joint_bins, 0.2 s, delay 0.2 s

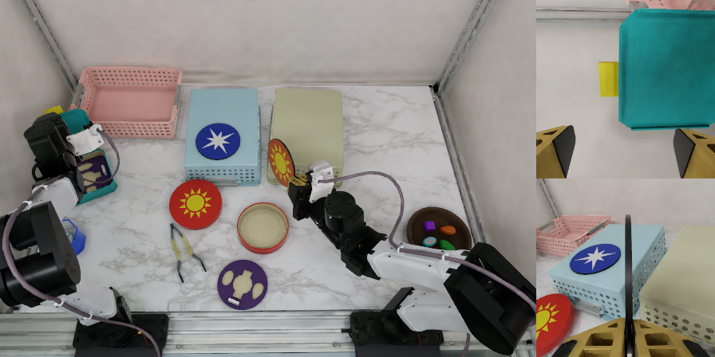R joints 44 71 20 38 12 12, 297 -80 176, 85 49 -21, 46 -87 -16, 4. L joints 22 89 46 22 -6 89, 427 484 184, 83 41 -37, -33 -16 -93, 65. Camera -170 -2 969, 51 -2 -86, -1 -100 1

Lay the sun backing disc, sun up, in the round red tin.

132 123 125 123 122 170 0 128 128 128 128 128 128 180
